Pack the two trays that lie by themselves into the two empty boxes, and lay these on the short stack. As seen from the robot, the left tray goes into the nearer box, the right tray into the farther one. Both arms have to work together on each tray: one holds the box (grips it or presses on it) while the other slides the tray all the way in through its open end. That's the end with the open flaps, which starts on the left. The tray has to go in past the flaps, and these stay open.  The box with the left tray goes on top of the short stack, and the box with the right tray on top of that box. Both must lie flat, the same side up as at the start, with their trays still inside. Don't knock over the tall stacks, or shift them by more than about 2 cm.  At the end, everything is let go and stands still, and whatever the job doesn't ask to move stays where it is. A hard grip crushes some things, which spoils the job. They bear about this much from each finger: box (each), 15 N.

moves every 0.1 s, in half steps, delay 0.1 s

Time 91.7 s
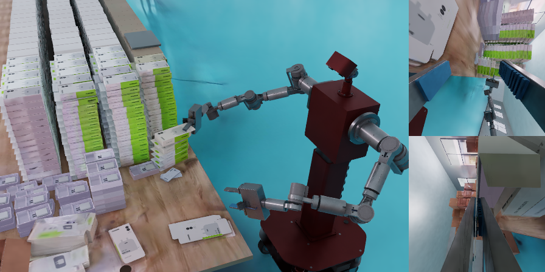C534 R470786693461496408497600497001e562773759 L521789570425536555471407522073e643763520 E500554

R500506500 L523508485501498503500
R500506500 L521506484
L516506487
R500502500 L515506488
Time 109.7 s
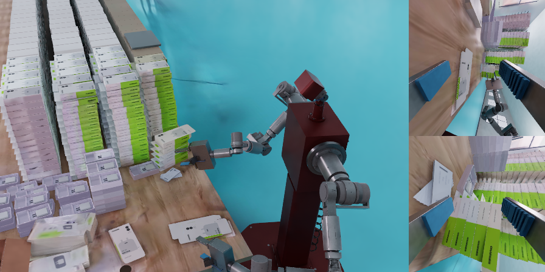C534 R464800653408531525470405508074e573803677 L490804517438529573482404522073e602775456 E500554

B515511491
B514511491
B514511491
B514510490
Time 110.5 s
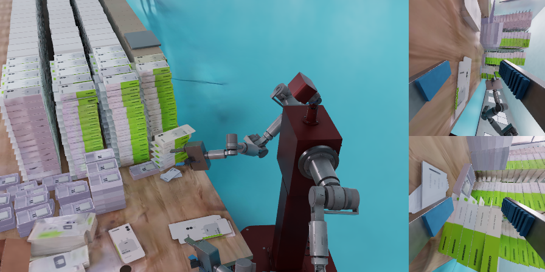C534 R458800653409531529470405509074e568803672 L479804516441529575483404523073e588775450 E500554

B515511491
B515511491
B515511490
B514511490
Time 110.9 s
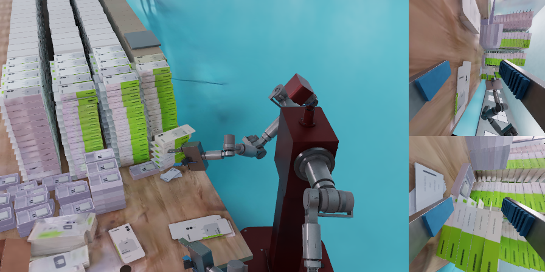C534 R455800652410531530470405510074e566803669 L474804515442529576483404523073e581775447 E500554

B514511490
B514511490
B514511491
B514511491
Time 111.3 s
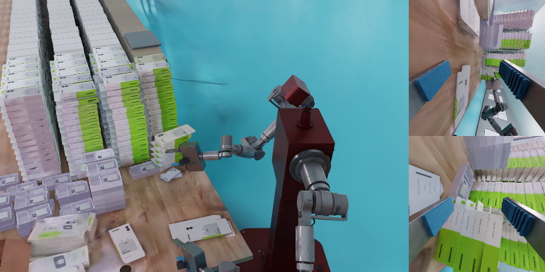C534 R452800652411531532471405510074e563803667 L468804515444529578484404523073e574775445 E500554

B514511491
B514511491
B514511490
B515511490
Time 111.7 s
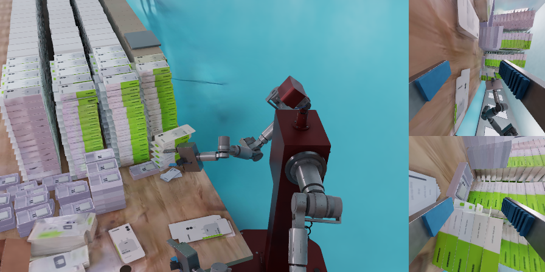C534 R449800652411531534471405511074e561803665 L462804514445529579484404524073e567775442 E500554

B515511490
B515511490
B514511491
B514511491
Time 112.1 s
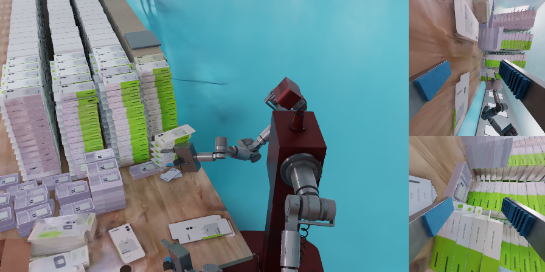C534 R447800652412531536471405512074e558803662 L457804514447529580485404524073e560775440 E500554

B514511491
B514511491
B514511490
B514511490
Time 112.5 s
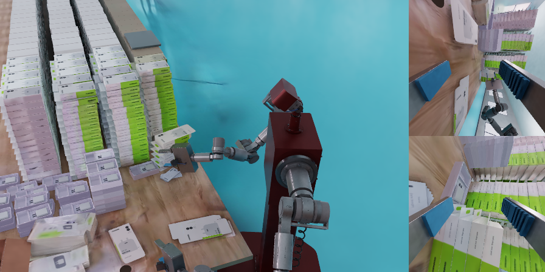C534 R444800652413531537471405512074e555803660 L451804514448529581485404524073e553775438 E500554

B514511491
B514511491
B514511491
B514511490
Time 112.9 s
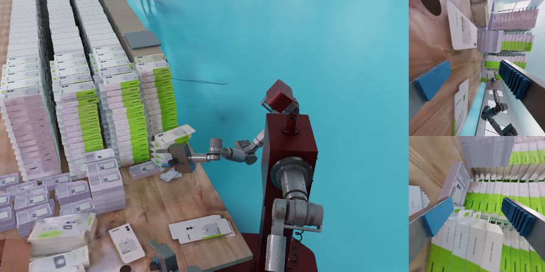C534 R441800652413531539471405513074e553803658 L445804514450529582485404525073e546775436 E500554

B514511490
B514511490
B514511491
B514511491
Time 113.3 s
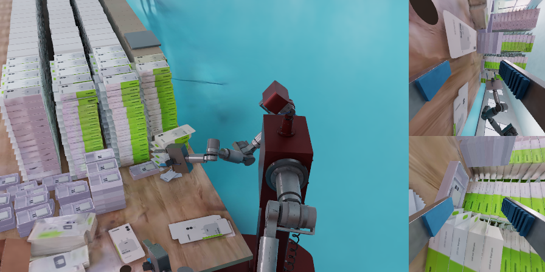C534 R438800652414531541472405513074e550803656 L440804514452529583486404525073e538775434 E500554

B514511491
B514511490
B514511490
B515511490
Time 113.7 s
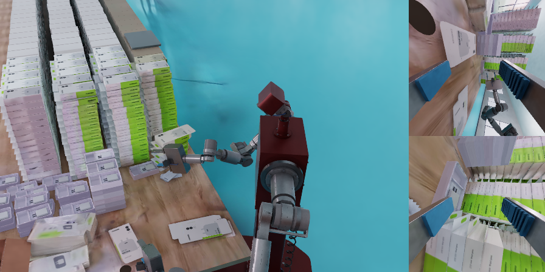C534 R435800652415531543472405514074e547803654 L434804514453529584486404525073e531775432 E500554

B515511490
B515511491
B510508494
B506505496
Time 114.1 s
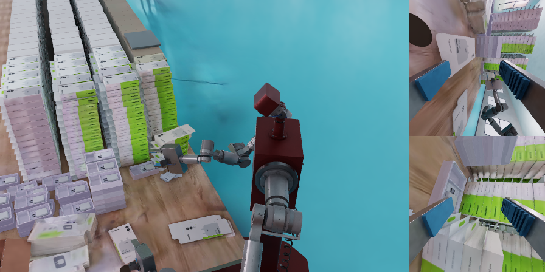C534 R432800653416531544472405514074e545803652 L429804514455529585487404525073e524775430 E500554

hold
hold
hold
hold
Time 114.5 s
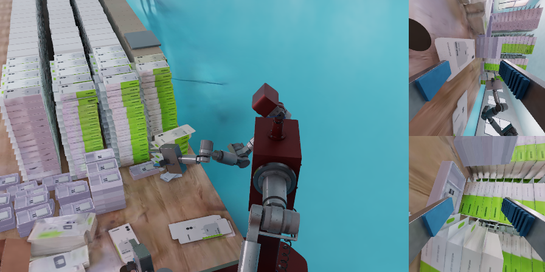C534 R432800653416531545472405515074e543803651 L427804514455529585487404526073e522776430 E500554

hold
R491502505500502500500 L504504497502500502500
R481506511 L505510493
R478508513500504502500 L507514493502498500500
R478508513 L509512493502496502500
R483504510500502500500e478490515 L507508495
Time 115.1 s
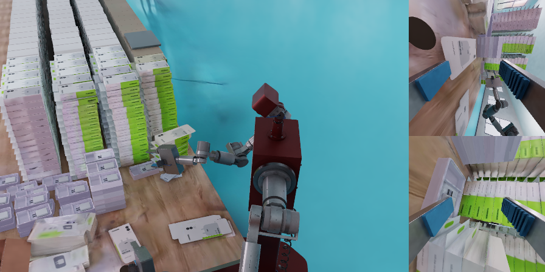C534 R428802655417531546473405515074e541802652 L429807513455527585488404524073e524778430 E500554

R487504508e480490517 L502510498502500500500
R485508508 L498512502
R485510508 L498510502502500500500
R487506508 L500510502502500502500
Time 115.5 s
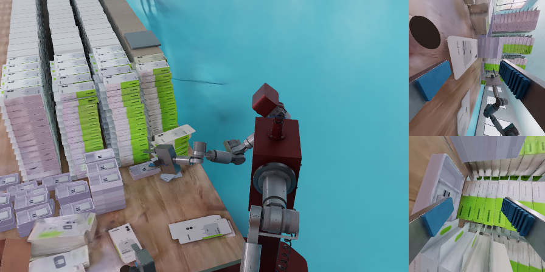C534 R425803657417531547473405516074e538801654 L429809513454526585488403523073e525780431 E500554

R491504505 L500508502
R491504505 L498506502
R491506505e488492514 L497504505502500500500
R493506505e488492514 L497504507
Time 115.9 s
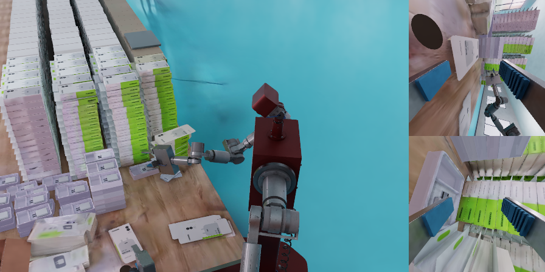C534 R422805658417531547473405516074e537800655 L429811513454525585489403522073e525782433 E500554

R493504505 L499504504
R493504505 L499504504502500502500
R492502503 L499504504
R494502503 L499502504
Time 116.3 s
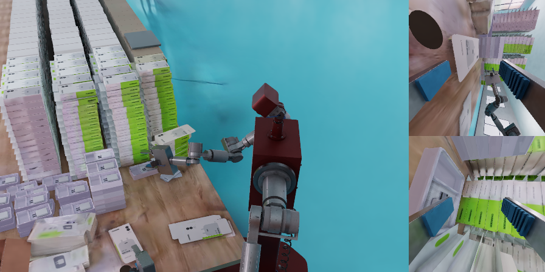C534 R421806659417531547473405516074e535799657 L428812514454523586489403521073e525783434 E500554

R496502503 L498502502
R496504503
R494504503
R494502503
